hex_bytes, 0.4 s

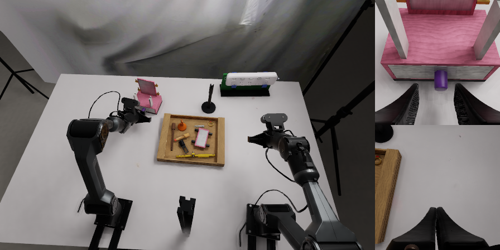R 294 716 374, -1 81 59, 100 1 1, 0. L -236 885 596, 21 64 74, 96 0 -27, 36. Camera 930, 0 86 51, 100 0 0

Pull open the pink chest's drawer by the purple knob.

800800800800800800FFF81180288D800800800A5A
